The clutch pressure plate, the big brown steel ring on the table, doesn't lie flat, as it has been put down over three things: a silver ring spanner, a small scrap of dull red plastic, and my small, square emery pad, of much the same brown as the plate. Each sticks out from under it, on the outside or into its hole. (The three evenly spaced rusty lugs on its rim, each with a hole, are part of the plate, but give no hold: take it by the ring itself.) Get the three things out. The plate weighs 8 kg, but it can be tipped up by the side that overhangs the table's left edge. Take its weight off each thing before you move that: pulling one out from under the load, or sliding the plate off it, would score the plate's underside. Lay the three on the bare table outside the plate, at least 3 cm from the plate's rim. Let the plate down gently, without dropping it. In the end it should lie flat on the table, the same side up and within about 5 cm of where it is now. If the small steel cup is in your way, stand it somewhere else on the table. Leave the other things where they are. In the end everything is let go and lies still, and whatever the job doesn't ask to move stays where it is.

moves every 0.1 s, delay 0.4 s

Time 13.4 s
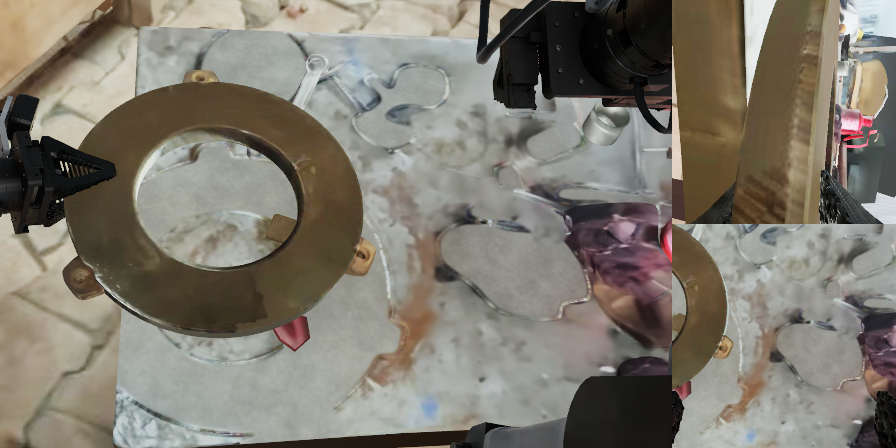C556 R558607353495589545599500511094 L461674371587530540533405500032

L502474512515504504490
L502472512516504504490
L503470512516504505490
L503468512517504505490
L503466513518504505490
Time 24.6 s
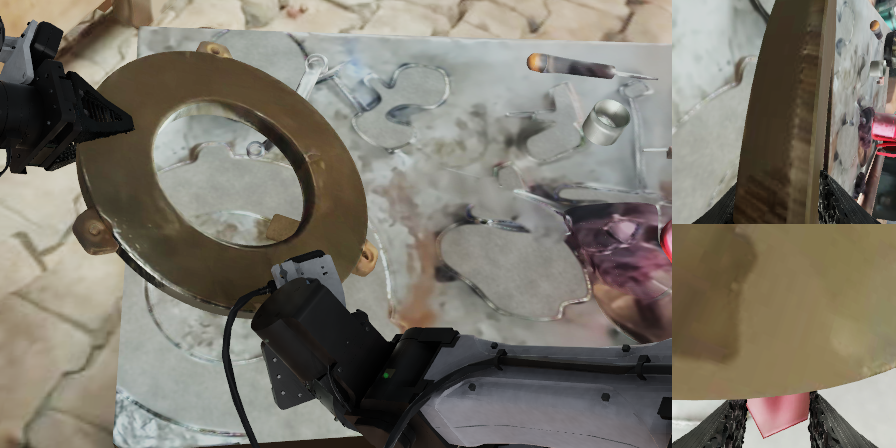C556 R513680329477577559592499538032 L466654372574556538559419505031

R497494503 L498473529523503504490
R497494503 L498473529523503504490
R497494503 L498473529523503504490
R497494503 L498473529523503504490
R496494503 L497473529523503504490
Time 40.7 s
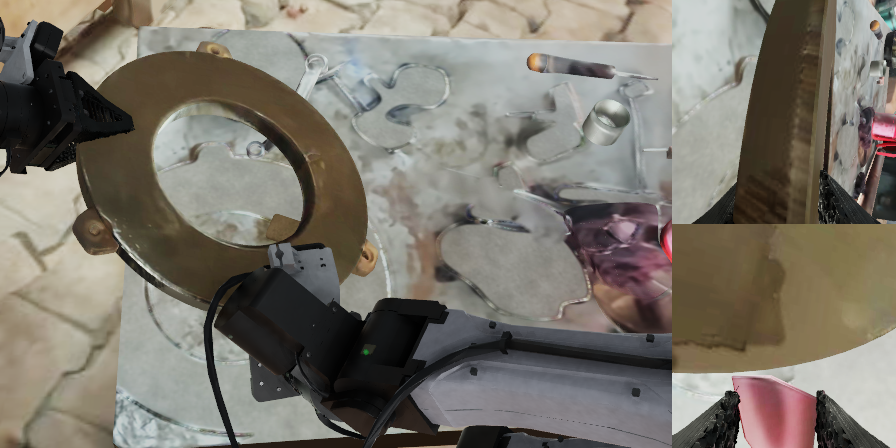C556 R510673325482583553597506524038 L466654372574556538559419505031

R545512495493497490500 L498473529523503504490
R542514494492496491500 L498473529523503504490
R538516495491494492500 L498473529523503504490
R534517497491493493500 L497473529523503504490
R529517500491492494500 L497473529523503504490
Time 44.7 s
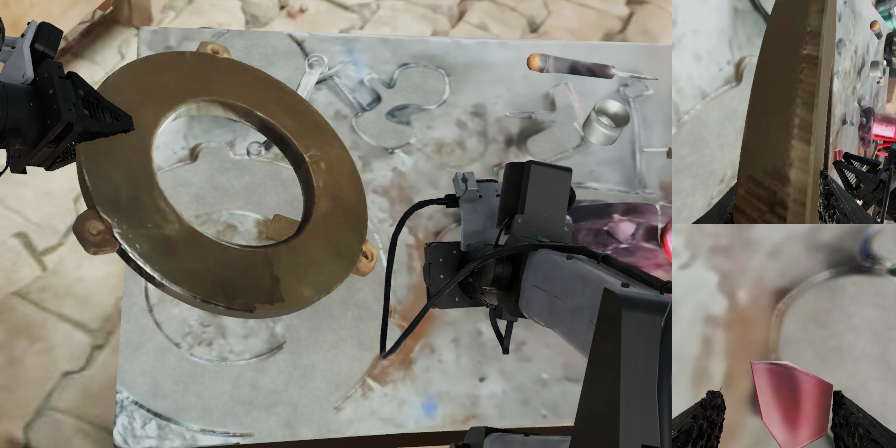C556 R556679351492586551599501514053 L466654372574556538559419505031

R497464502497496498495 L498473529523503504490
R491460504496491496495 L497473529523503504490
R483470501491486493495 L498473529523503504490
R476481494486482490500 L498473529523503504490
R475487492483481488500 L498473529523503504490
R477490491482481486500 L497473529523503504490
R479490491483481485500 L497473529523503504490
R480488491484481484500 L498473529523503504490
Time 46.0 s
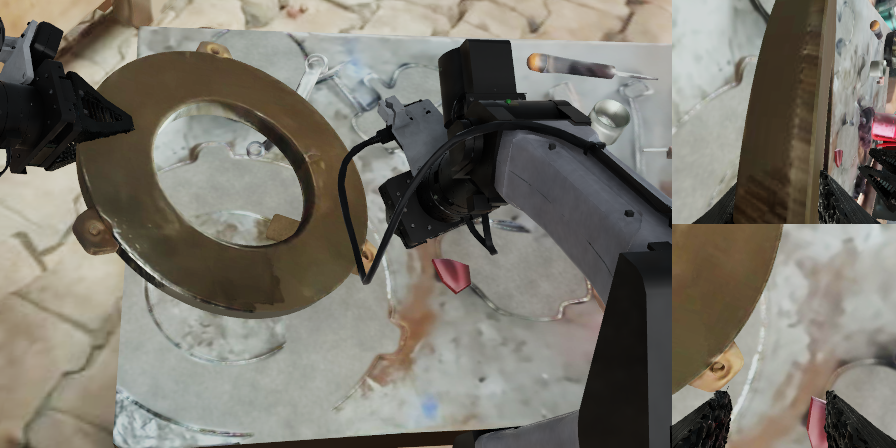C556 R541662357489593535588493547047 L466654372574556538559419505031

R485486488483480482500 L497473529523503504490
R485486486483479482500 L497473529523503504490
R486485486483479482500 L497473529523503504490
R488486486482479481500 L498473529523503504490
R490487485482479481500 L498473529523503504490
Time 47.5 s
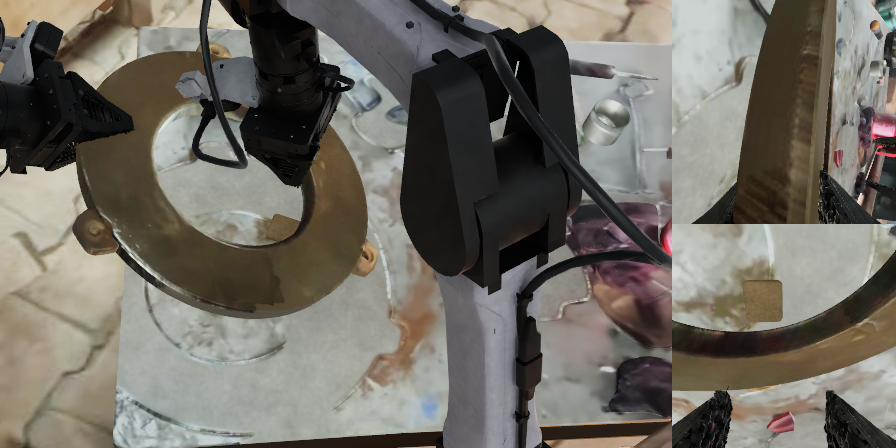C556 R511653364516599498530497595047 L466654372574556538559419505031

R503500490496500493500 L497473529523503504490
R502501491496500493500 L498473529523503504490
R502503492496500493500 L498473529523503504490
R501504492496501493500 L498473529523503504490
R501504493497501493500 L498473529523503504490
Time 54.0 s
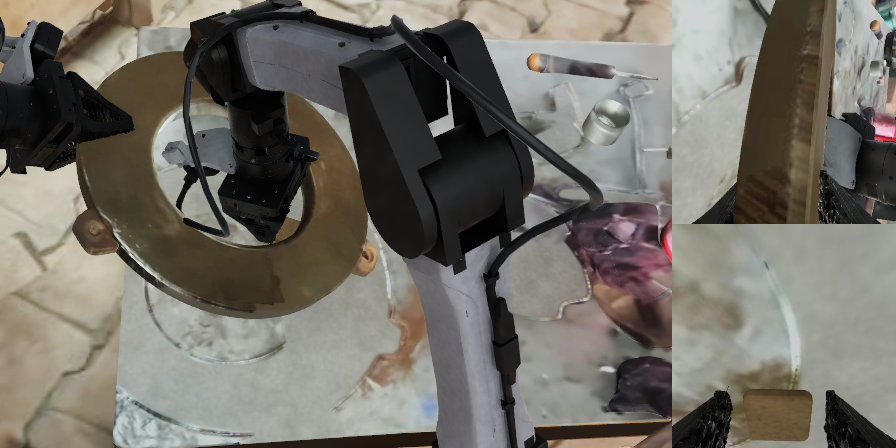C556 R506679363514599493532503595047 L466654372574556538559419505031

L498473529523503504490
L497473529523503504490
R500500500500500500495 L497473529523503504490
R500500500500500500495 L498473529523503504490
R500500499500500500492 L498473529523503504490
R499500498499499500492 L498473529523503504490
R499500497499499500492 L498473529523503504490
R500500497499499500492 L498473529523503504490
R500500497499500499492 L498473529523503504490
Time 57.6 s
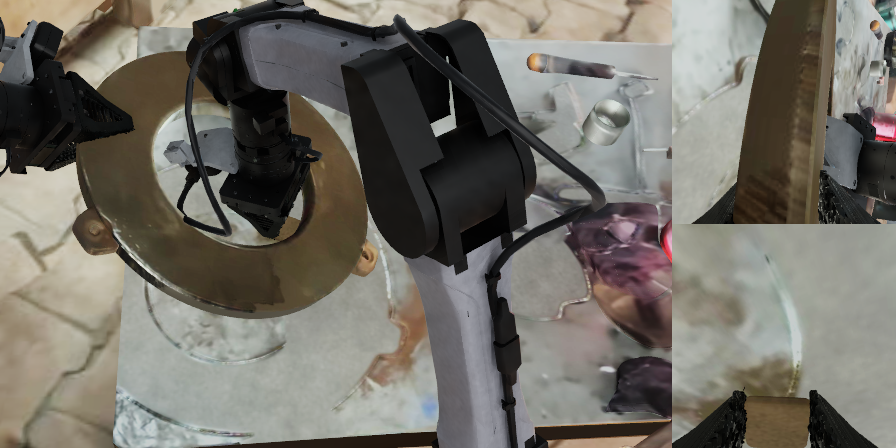C556 R507678362513599492532503595032 L466654372574556538559419505031

R484495510507498518500 L498473529523503504490
R484493510507498516500 L498473529523503504490
R486491510507498515500 L498473529523503504490
R487487510506498513500 L497473529523503504490
R489485509506498512500 L498473529523503504490
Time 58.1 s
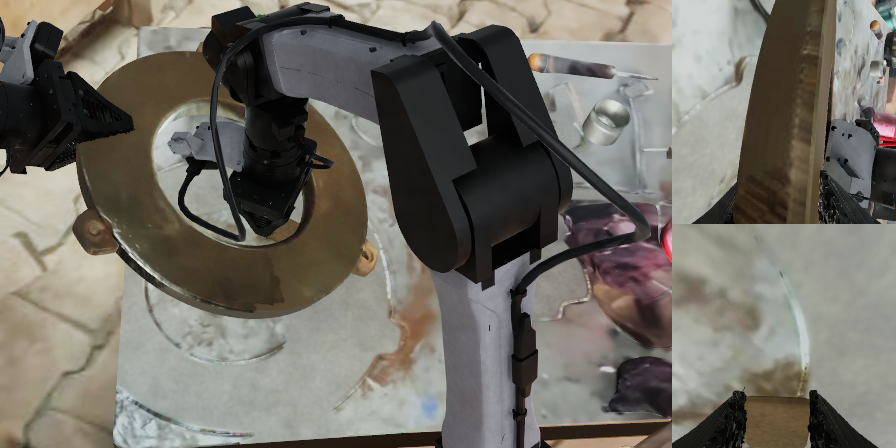C556 R504677362499600496533504594032 L466654372574556538559419505031

R492479507504499509500 L498473529523503504490
R494474506504501506500 L498473529523503504490
R496468506503502504500 L497473529523503504490
R498462505502504502500 L497473529523503504490
R503462504501505501500 L498473529523503504490
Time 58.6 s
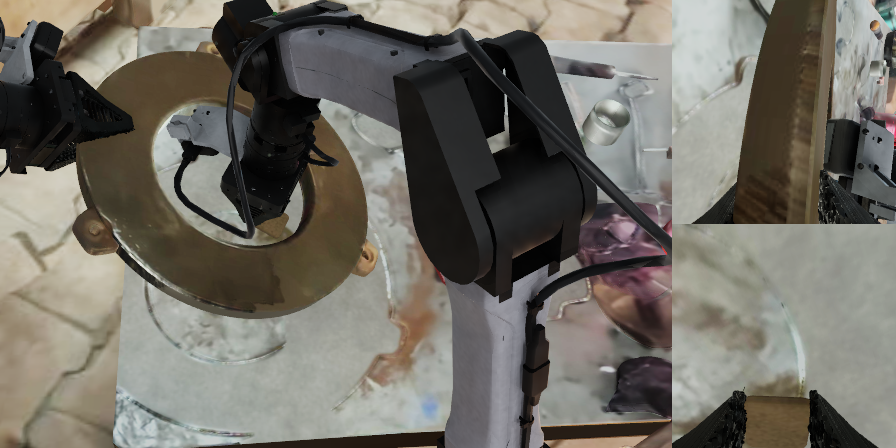C556 R501673363488599500533504594032 L466654372574556538559419505031

R508465501500506499500 L498473529523503504490
R516474501498509498500 L498473529523503504490
R522480503497512496500 L498473529523503504490
R531488507497516496500 L498473529523503504490
R535493509497518495500 L498473529523503504490
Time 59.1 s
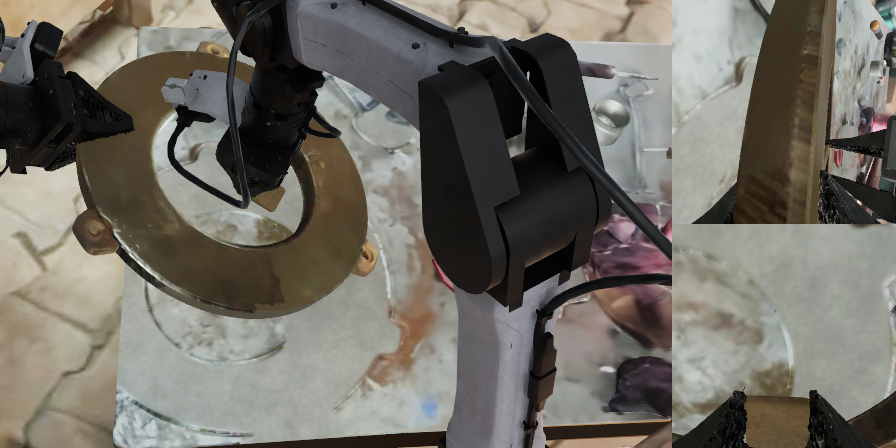C556 R499662365485599503535502593032 L466654372574556538559419505031

R539499510496519495500 L498473529523503504490
R539500512496519495500 L497473529523503504490
R539502513497519495500 L497473529523503504490
R539505513496519495500 L498473529523503504490
R539508512495519494500 L498473529523503504490
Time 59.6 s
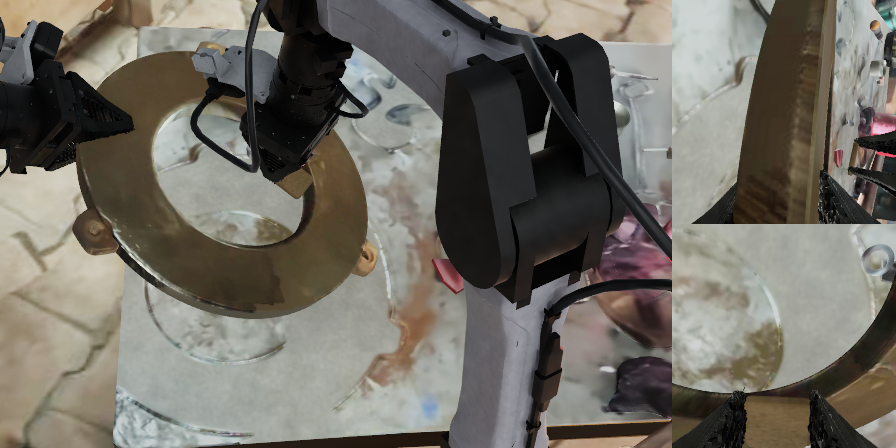C556 R508657366489599500550506586032 L466654372574556538559419505031

R539510512494519494500 L498473529523503504490
R539514512493519494500 L497473529523503504490
R539516510492519494500 L498473529523503504490
R540516509492519493500 L498473529523503504490
R539515509492519493500 L498473529523503504490
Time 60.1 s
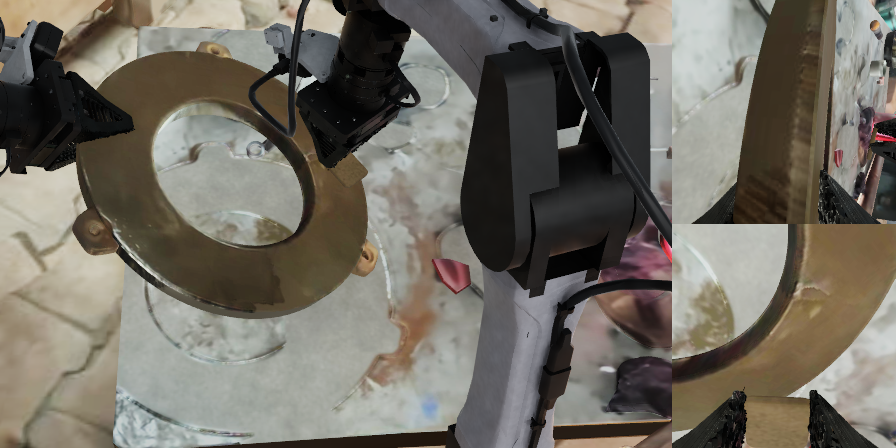C556 R522655371493600499570506571032 L466654372574556538559419505031

R539515509492519493500 L497473529523503504490
R539516509492519494500 L497473529523503504490
R536519506492519494500 L498473529523503504490
R533522505492519494500 L498473529523503504490
R526527503493513495500 L498473529523503504490
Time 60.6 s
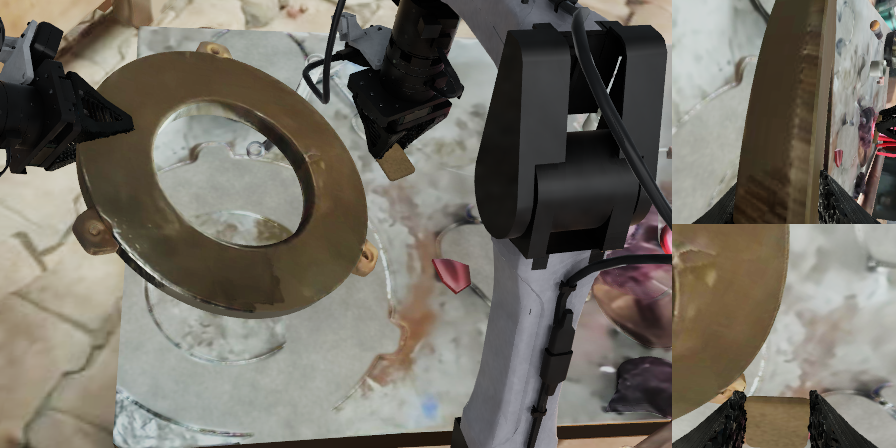C556 R536657376497600493586506551032 L466654372574556538559419505031

R522531502494509496500 L498473529523503504490
R516536501495504497500 L498473529523503504490
R512538502497502497500 L498473529523503504490
R509539502497501498500 L497473529523503504490
R508537503 L497473529523503504490
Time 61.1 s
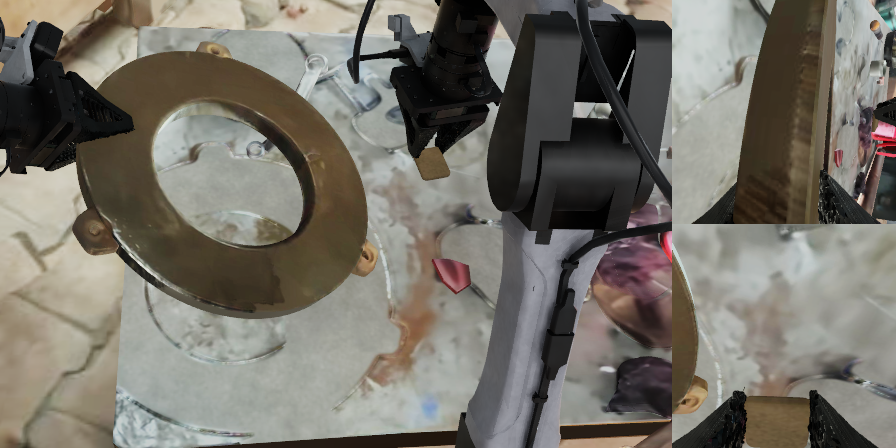C556 R547661379500599488595504531032 L466654372574556538559419505031

R507534504 L498473529523503504490
R507532503 L498473529523503504490
R507530502 L498473529523503504490
R507529501 L497473529523503504490
R507529501 L498473529523503504490
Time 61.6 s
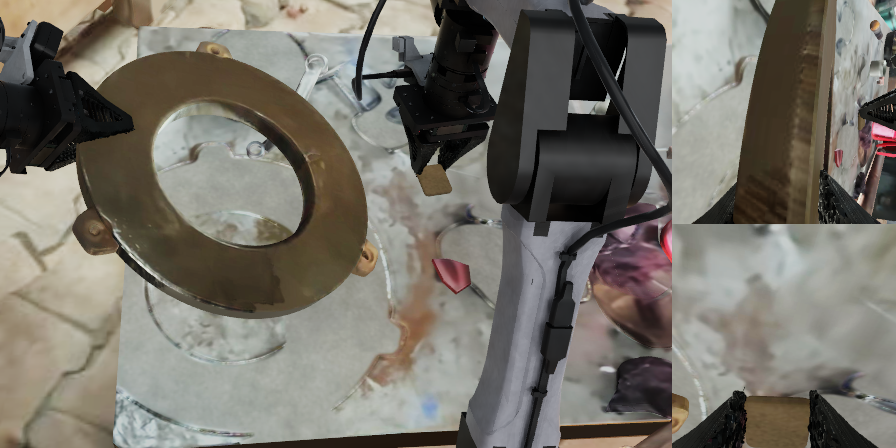C556 R549668378501599485596504529032 L466654372574556538559419505031

R507529501 L498473529523503504490
R507528501 L498473529523503504490
R507525500 L497473529523503504490
R507522499 L497473529523503504490
R507520499498501498517 L498473529523503504490
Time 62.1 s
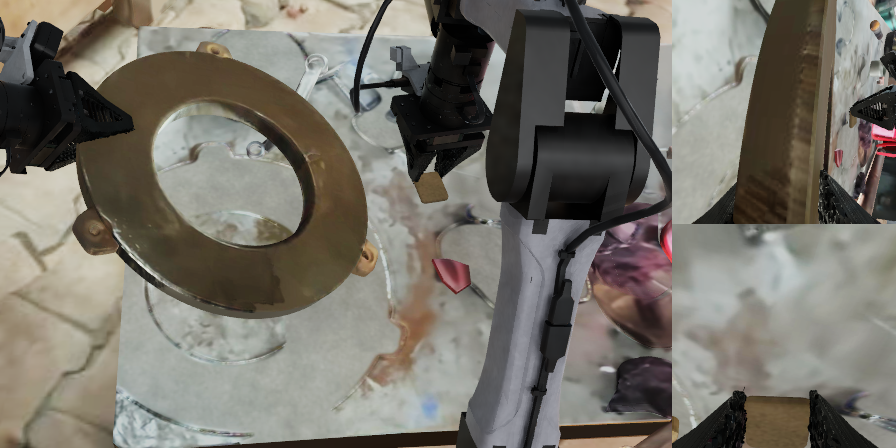C556 R549672379501599485596504529032 L466654372574556538559419505031

R507520498498501498517 L498473529523503504490
R507519498498501498511 L498473529523503504490
R507519498 L498473529523503504490
R506516499 L498473529523503504490
R504510500 L498473529523503504490
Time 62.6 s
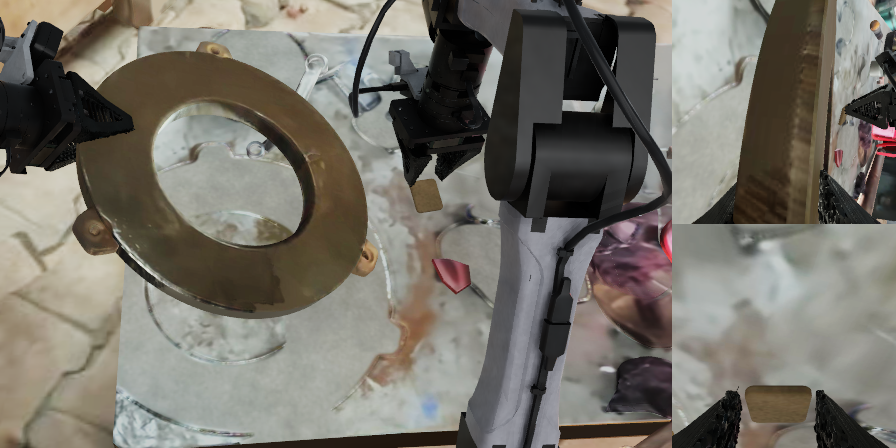C556 R549674379501599486596504529043 L466654372574556538559419505031

R502504501 L497473529523503504490
L497473529523503504490
L498473529523503504490
L498473529523503504490
L498473529523503504490
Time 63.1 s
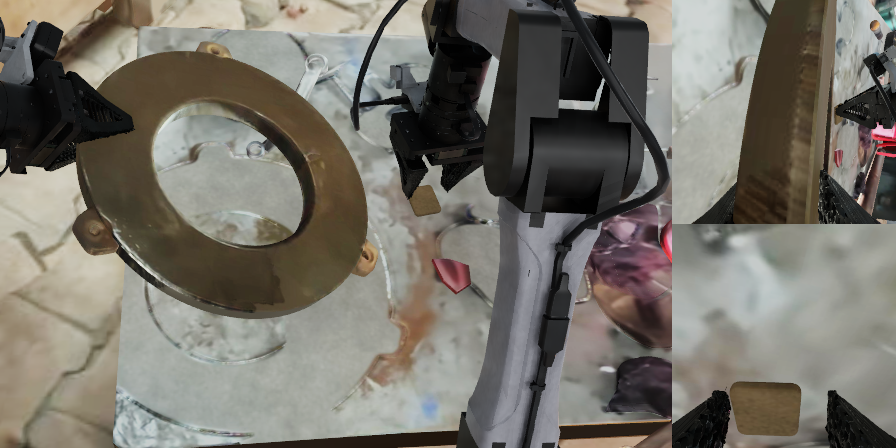C556 R551679379502599484596503528049 L466654372574556538559419505031

R497485500 L498473529523503504490
R494470502 L498473529523503504490
R488465510504505501509 L497473529523503504490
R482463517507510502509 L497473529523503504490
R476470520509515503500 L498473529523503504490
R469472525511517504500 L498473529523503504490
R466474529513519504500 L498473529523503504490
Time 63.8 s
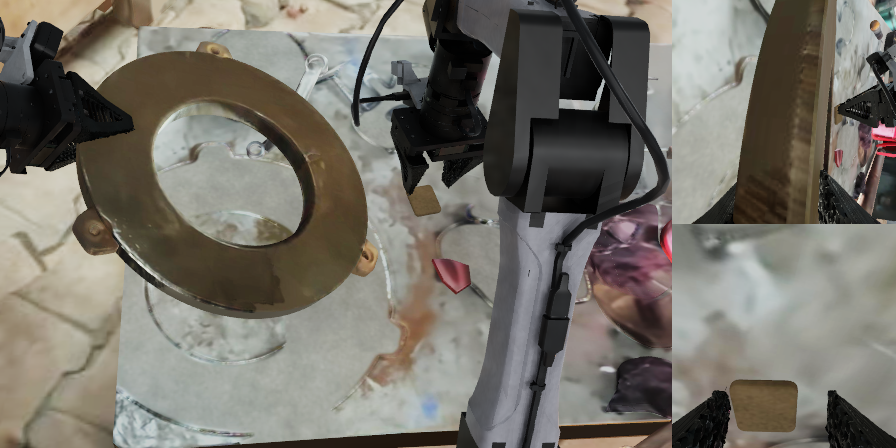C556 R551677380502599485596502527051 L466654372574556538559419505031

R465476533514520505500 L497473529523503504490
R465478537515521506500 L498473529523503504490
R465480540516521507500 L498473529523503504490
R465483541516521507500 L498473529523503504490
R465485541516521506500 L497473529523503504490
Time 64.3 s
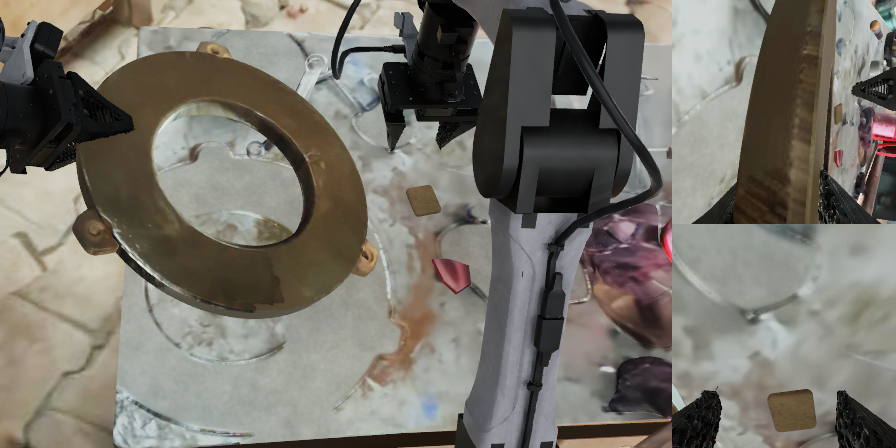C556 R546670388502600496599499511057 L466654372574556538559419505031

R465484543517521506500 L497473529523503504490
R465482544518521506500 L498473529523503504490
R468483543519521505500 L498473529523503504490
R471485540518521504500 L498473529523503504490
R479488531515516503500 L498473529523503504490
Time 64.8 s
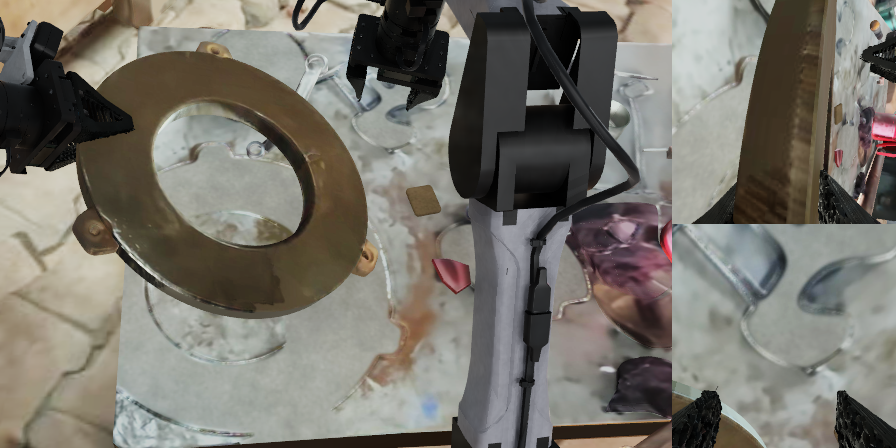C556 R535664401500599513599502483057 L466654372574556538559419505031

R480492528512510502500 L498473529523503504490
R482494525509506501500 L498473529523503504490
R481495525508503501500 L497473529523503504490
R484495518506501501500 L497473529523503504490
R485496512505500500500 L498473529523503504490
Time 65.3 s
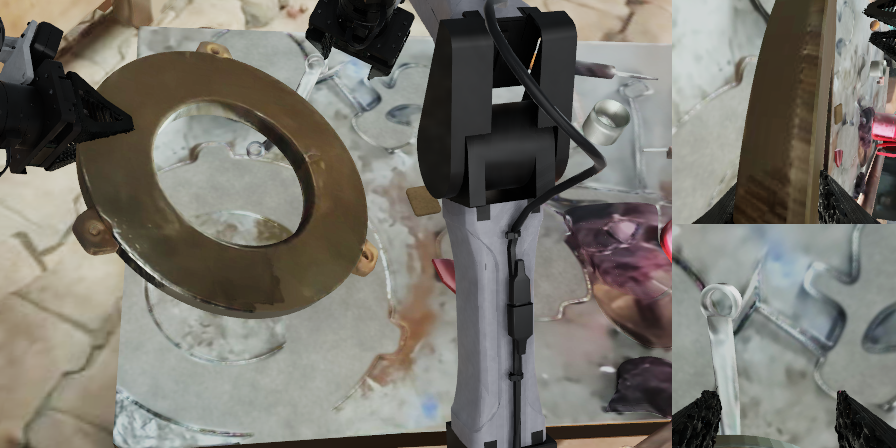C556 R525662412501596527592510462057 L466654372574556538559419505031

R487496510504500500500 L498473529523503504490
R486496510504500500500 L498473529523503504490
R486497509504499500500 L498473529523503504490
R486498507503499500500 L498473529523503504490
R486498508503499500500 L497473529523503504490
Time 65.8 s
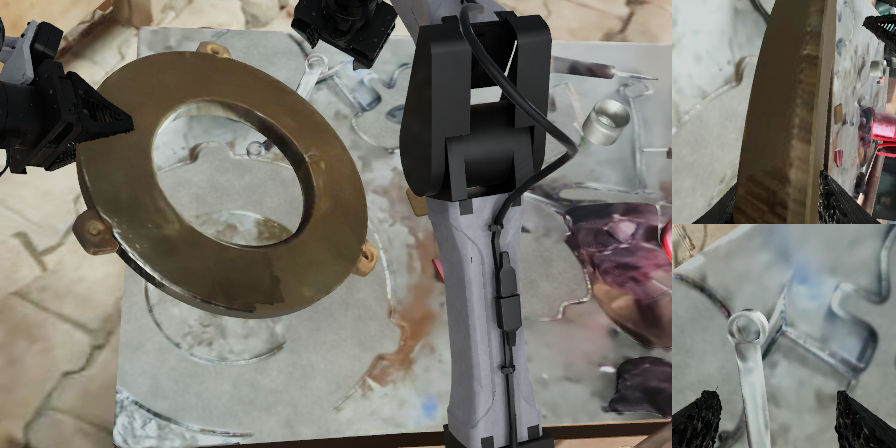C556 R521664417502595531590512459057 L466654372574556538559419505031

R488497508503499500500 L497473529523503504490
R490496505503499499500 L498473529523503504490
R492494503 L498473529523503504490
R493493503 L498473529523503504490
R493493503 L497473529523503504490
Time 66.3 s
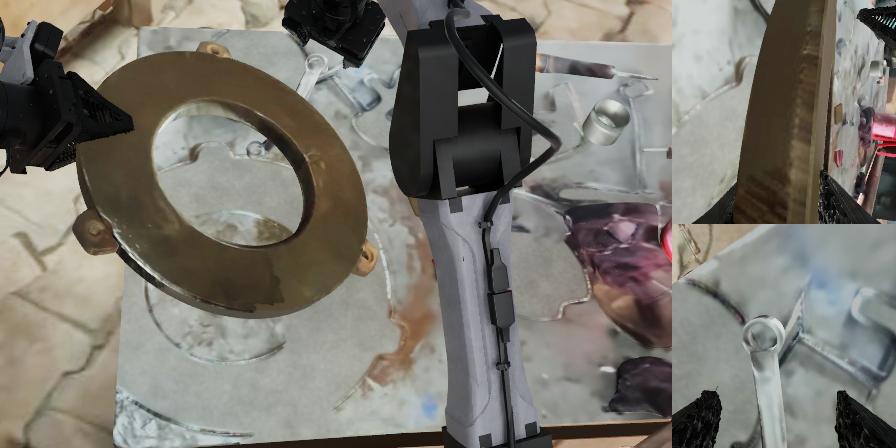C556 R519665419501595532590513458057 L466654372574556538559419505031

R493493503 L498473529523503504490
R493494502 L498473529523503504490
R495497501 L498473529523503504490
L497473529523503504490
L497473529523503504490
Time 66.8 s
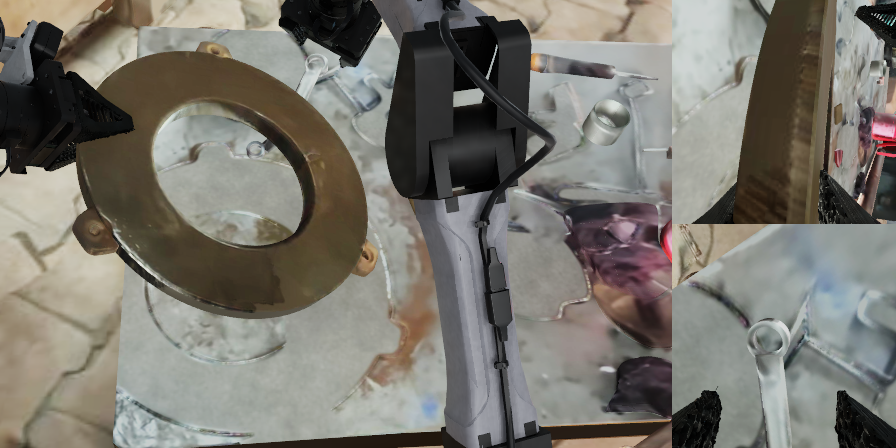C556 R518666420502594533590513458057 L466654372574556538559419505031

R502500501 L498473529523503504490
L498473529523503504490
L498473529523503504490
L498473529523503504490
L498473529523503504490
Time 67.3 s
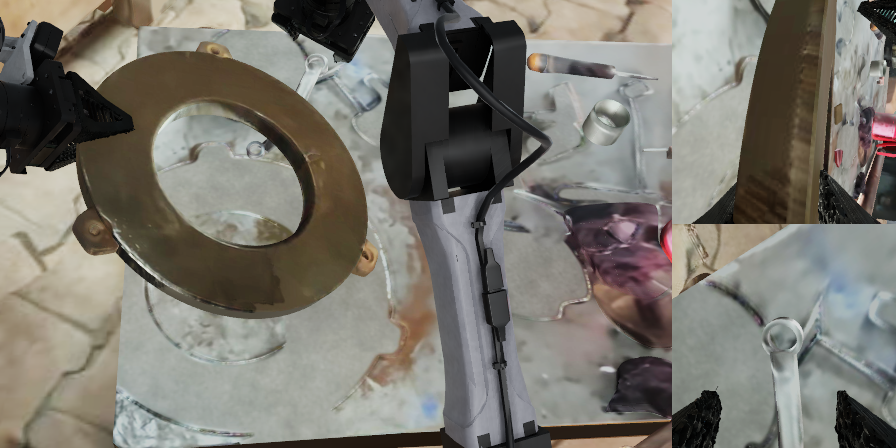C556 R516664420502594535591513460057 L466654372574556538559419505031

R501503499 L498473529523503504490
R500506499 L497473529523503504490
R499507499 L497473529523503504490
R499510498 L497473529523503504490
R499510499 L498473529523503504490
R498508501 L498473529523503504490
R496504503503500501500 L498473529523503504490
R495502505504500502500 L498473529523503504490
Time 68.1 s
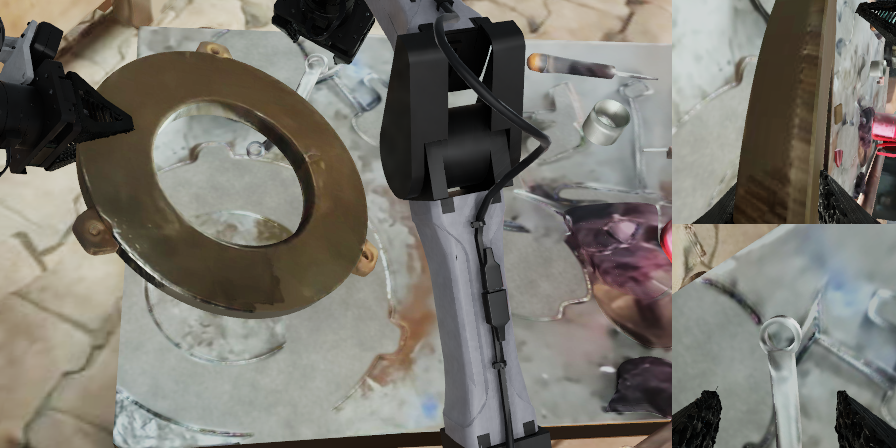C556 R516665420502594534591512460057 L466654372574556538559419505031

R496503503503500501500 L498473529523503504490
R495503503503500501500 L498473529523503504490
R494503504504500502500 L498473529523503504490
R494504503504499501500 L497473529523503504490
R494504502503499501500 L497473529523503504490
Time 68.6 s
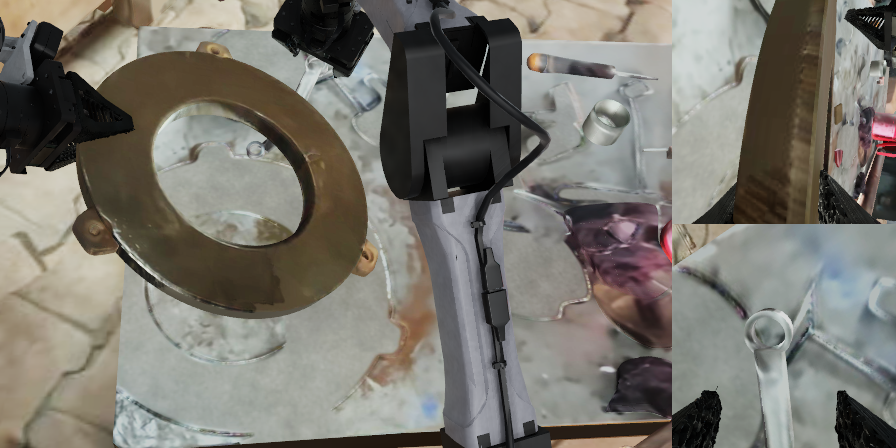C556 R517670419503595531591511459057 L466654372574556538559419505031

R493501504504499502500 L498473529523503504490
R493499504505499502500 L498473529523503504490
R494502503504499502500 L498473529523503504490
R494501503504499501500 L497473529523503504490
R494496505505499502500 L498473529523503504490
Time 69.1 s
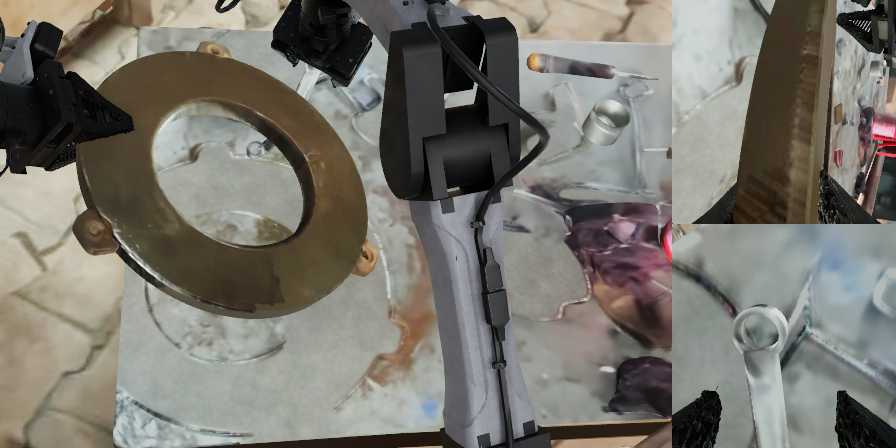C556 R517673418503595531590510458057 L466654372574556538559419505031

R494498505505499502500 L498473529523503504490
R494501503504499502500 L498473529523503504490
R494499504504499502500 L497473529523503504490
R494499504504499502500 L497473529523503504490
R494500504504499502500 L498473529523503504490
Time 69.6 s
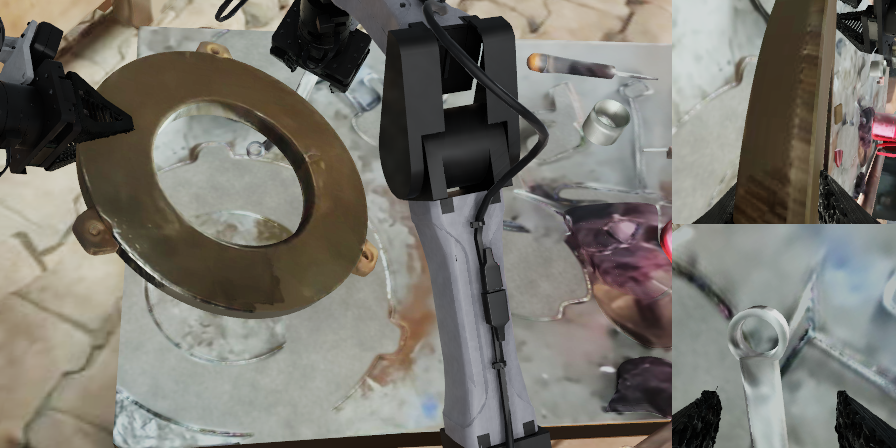C556 R517676418503595531590510459057 L466654372574556538559419505031

R494503503503499501500 L498473529523503504490
R495504502503499501500 L498473529523503504490
R495505501 L498473529523503504490
R495505500 L498473529523503504490
R500500500500500500500 L498473529523503504490
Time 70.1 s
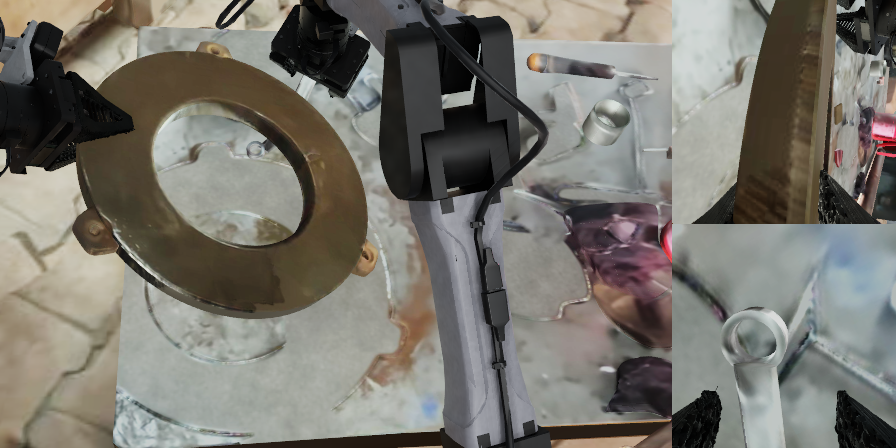C556 R517678418503595531590511459057 L466654372574556538559419505031

L497473529523503504490
L497473529523503504490
L498473529523503504490
R498500500500500500493 L498473529523503504490
R498500500500500500493 L498473529523503504490
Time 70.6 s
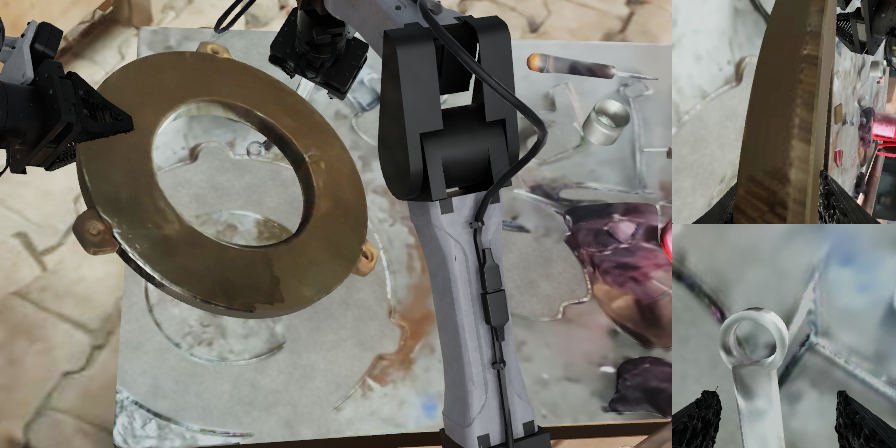C556 R516679419504594532590510459057 L466654372574556538559419505031

R499500500500500500486 L497473529523503504490
R500501499500500500486 L498473529523503504490
R500500499500500500486 L498473529523503504490
R500501499500500500486 L498473529523503504490
R500501498500500500486 L497473529523503504490
R500501498499500500486 L497473529523503504490
R500501498499500500493 L498473529523503504490
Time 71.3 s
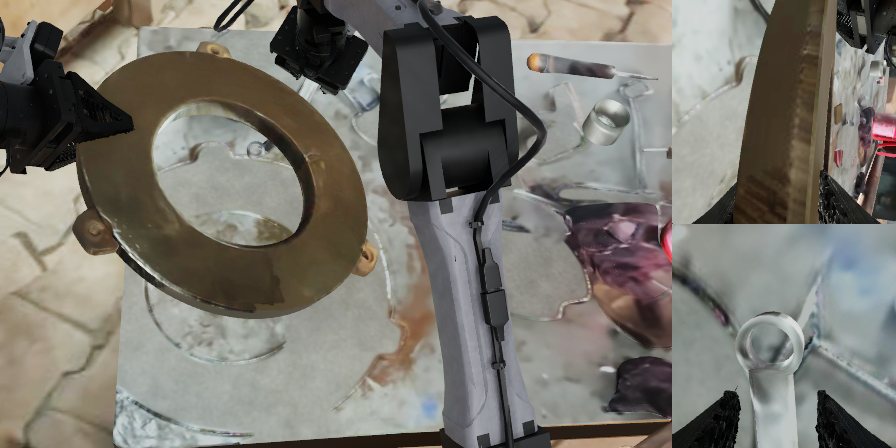C556 R516679419504594533590511459037 L466654372574556538559419505031

R500501498499500500493 L498473529523503504490
R500501499500500500493 L498473529523503504490
L498473529523503504490
R500499499 L498473529523503504490
R500497498 L497473529523503504490
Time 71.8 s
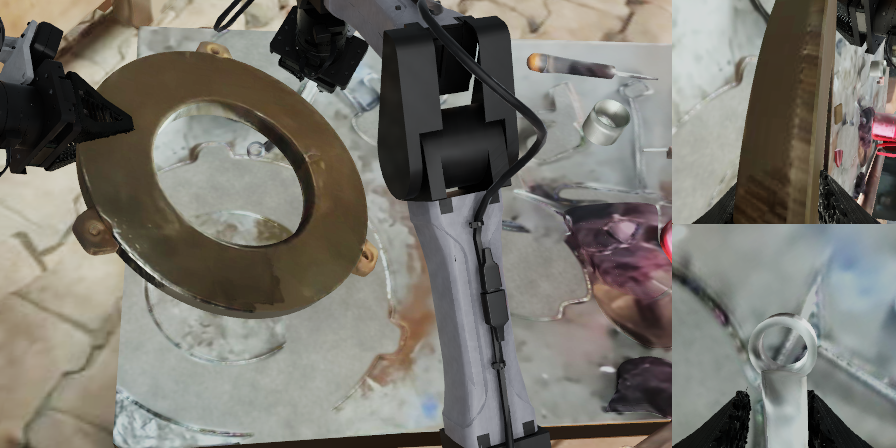C556 R516679419504594533590511459029 L466654372574556538559419505031

R500497498 L497473529523503504490
R500497499 L498473529523503504490
R500497499 L498473529523503504490
R500497499 L498473529523503504490
R500497500 L498473529523503504490
R500497500 L498473529523503504490
R500497500 L498473529523503504490
R500497500 L497473529523503504490
R500497500 L497473529523503504490
R500497500 L498473529523503504490
R500497500 L498473529523503504490
R500497500 L498473529523503504490
R500497500 L497473529523503504490
R500497500 L498473529523503504490
R500497500 L498473529523503504490
R500497500 L498473529523503504490
R500497500 L497473529523503504490
R500498500 L497473529523503504490
R500498500 L498473529523503504490
R500498500 L498473528523503504490
R500498500 L498473529523503504490
R500498500 L498473529523503504490
R500498500 L498473529523503504490
R500498500 L498473529523503504490
R500498500 L497473529523503504490
R499498502500503500490 L497473529523503504490
R498498505500505500490 L498473529523503504490
R497497508500508500490 L498473529523503504490
R496500513502510500490 L498473529523503504490
R498510514501512500490 L497473529523503504490
R500516511500513500490 L498473529523503504490
R502518511500514500490 L498473529523503504490
R504518510500515500490 L498473529523503504490
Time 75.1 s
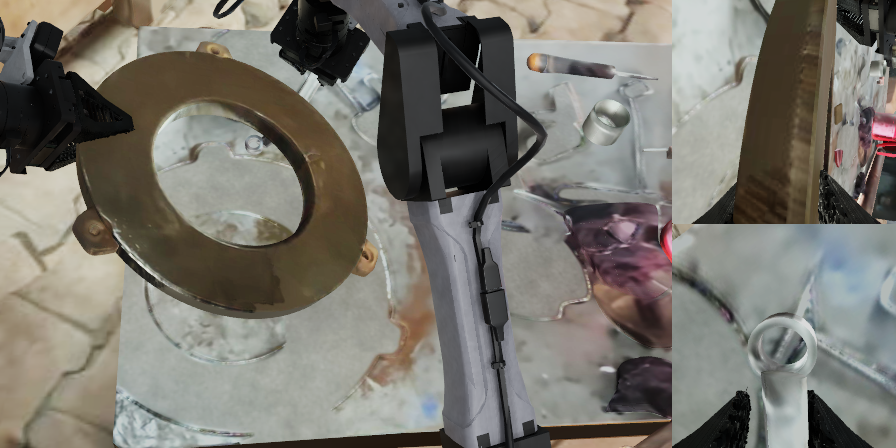C556 R516675419504595532589511456029 L466654372574556538559419505031

R507516512501516501490 L498473529523503504490
R510515512502517502490 L498473529523503504490
R515515511502517502490 L497473529523503504490
R517515512502517502490 L497473529523503504490
R524515514503516501490 L497473529523503504490
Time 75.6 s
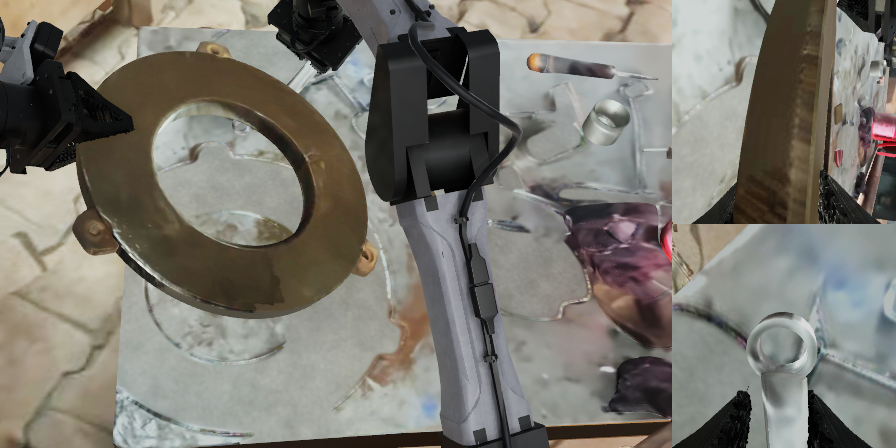C556 R516674423507594533581514443029 L466654372574556538559419505031

R531514515503516501490 L498473529523503504490
R536515513502514500490 L498473529523503504490
R538514512502512499490 L498473529523503504490
R539512510502509499490 L498473529523503504490
R540507511503507499490 L498473529523503504490
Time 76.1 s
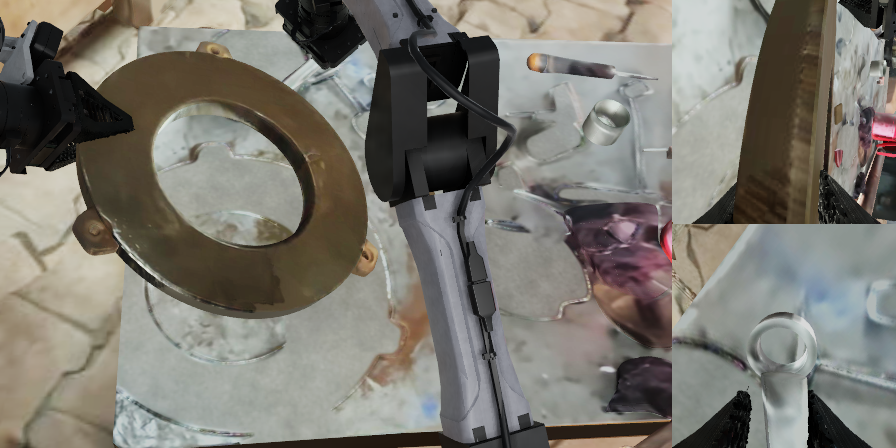C556 R518673425509594533572517432029 L466654372574556538559419505031

R541498512504503499490 L498473529523503504490
R542488515506499498490 L498473529523503504490
R544487512505495498490 L498473529523503504490
R543488511505493498490 L497473529523503504490
R539487510505490498490 L497473529523503504490
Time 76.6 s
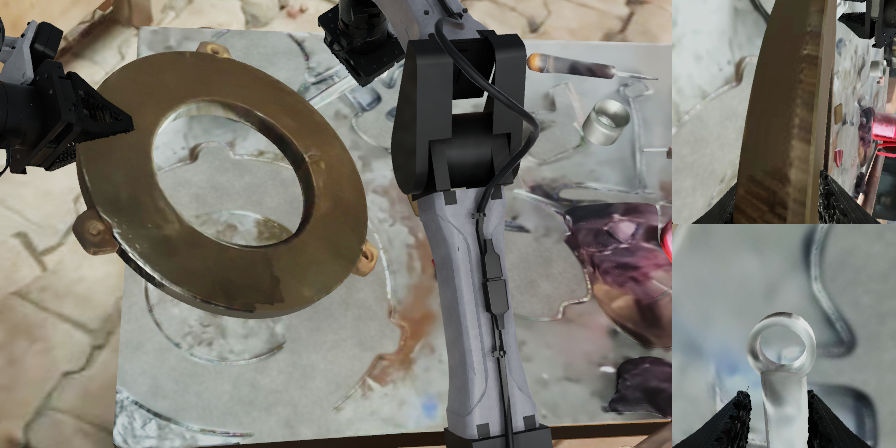C556 R533679424514595527561513422029 L466654372574556538559419505031

R534489510505489499490 L497473529523503504490
R523490512506490500490 L498473529523503504490
R518489513507490500490 L498473529523503504490
R515488514507490500490 L498473529523503504490
R514488514507491500490 L498473529523503504490
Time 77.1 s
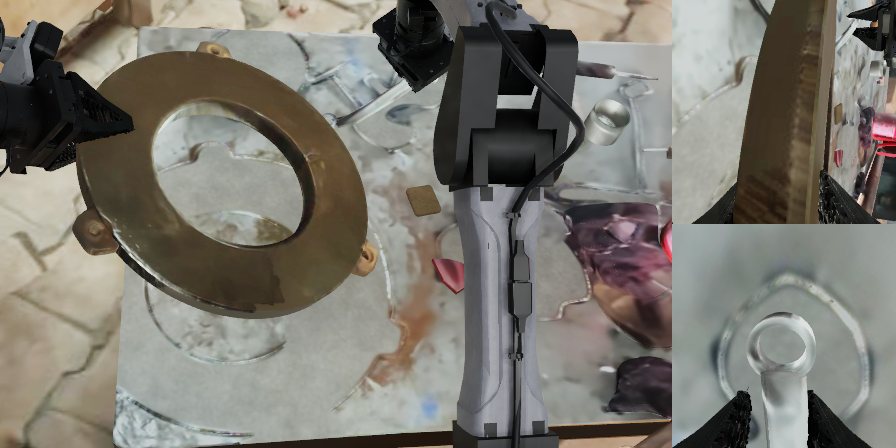C556 R550678423516596524564508424029 L466654372574556538559419505031

R513488514507493500490 L498473529523503504490
R512490513507495500490 L498473529523503504490
R509492513507496501490 L497473529523503504490
R508494513508497501490 L498473529523503504490
R507497513508498501490 L498473529523503504490
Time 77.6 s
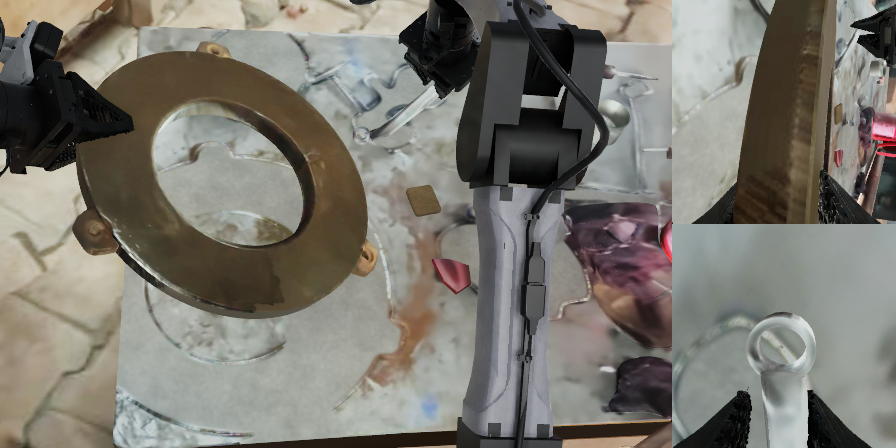C556 R558679421515596523571505430029 L466654372574556538559419505031

R508499512507498501490 L498473529523503504490
R507500513507499500490 L497473529523503504490
R507500513506499500490 L497473529523503504490
R507500512506499500490 L498473529523503504490
R506500512506499500490 L498473529523503504490
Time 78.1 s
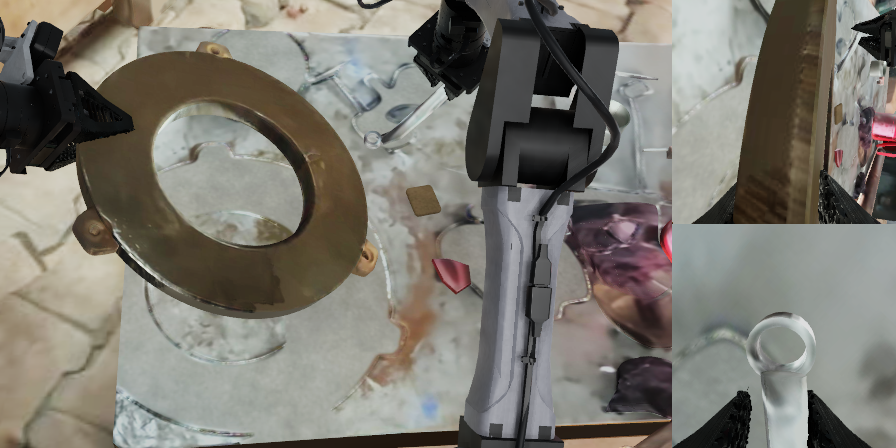C556 R560679421514596524573506432029 L466654372574556538559419505031

R507500512506499500490 L498473529523503504490
R507500512506499500528 L498473529523503504490
R506500512505500500528 L498473529523503504490
R505499510505500500518 L497473529523503504490
R502499509504500500500 L497473529523503504490
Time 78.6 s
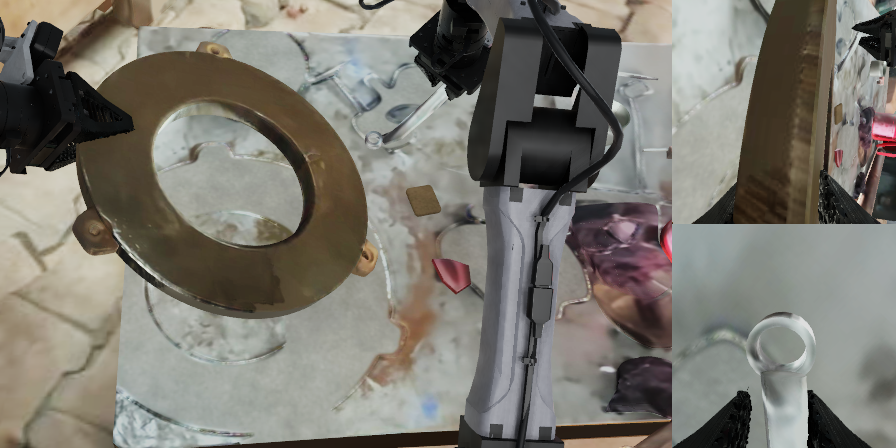C556 R560679421514596525573507432029 L466654372574556538559419505031

R499499506 L498473529523503504490
R498500503 L498473529523503504490
R498500501 L498473529523503504490
R498501500 L497473529523503504490
R498501499 L498473529523503504490
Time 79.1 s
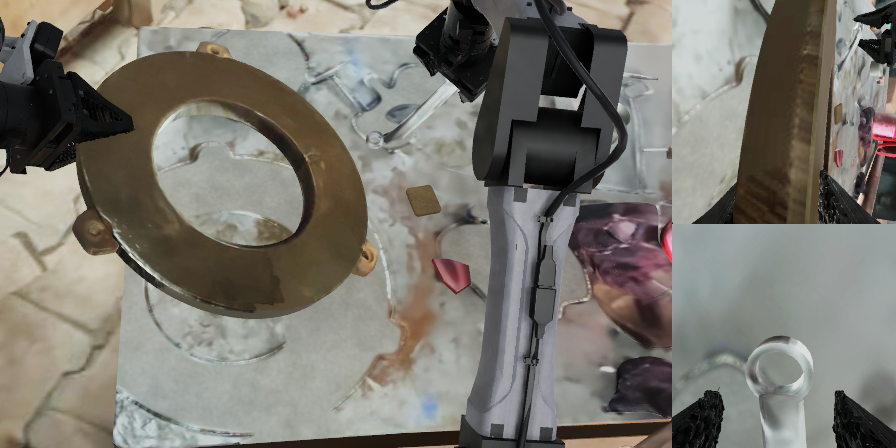C556 R562679423514595528573510433055 L466654372574556538559419505031

R498501499 L498473529523503504490
R498501499 L498473529523503504490
L497473529523503504490
L497473529523503504490
R499489499 L497478528523503502490
R500478499 L497483527522504501490
R500466497 L497487526522504499490
R500458495 L496491525521505498490
R500455486 L495496523521505495490
R501451478 L494499522520506493490
R501446474 L494501520519506491490
